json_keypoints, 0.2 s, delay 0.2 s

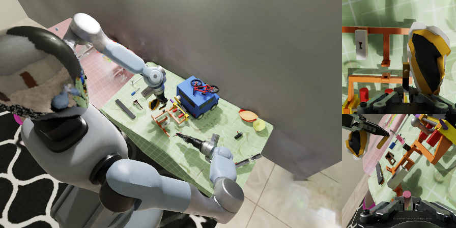R 423 -61 64, -5 94 -34, 55 -26 -79, 12. L 494 112 117, 20 -4 -98, 16 99 0, 10. Camera -15 -393 1122, 41 36 -84, 67 -75 0
{"right": {"points": [429.1, -173.5, 104.3, 414.5, -56.6, 76.3, 431.8, -64.7, 51.2]}, "left": {"points": [470.2, 116.3, 234.2, 496.7, 126.5, 116.7, 492.0, 97.2, 116.8]}}

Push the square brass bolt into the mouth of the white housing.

{"right": {"points": [435.5, -179.5, 86.1, 421.0, -63.6, 57.0, 431.5, -68.1, 40.6]}, "left": {"points": [477.9, 66.3, 225.7, 504.4, 70.6, 108.3, 500.9, 50.9, 108.5]}}
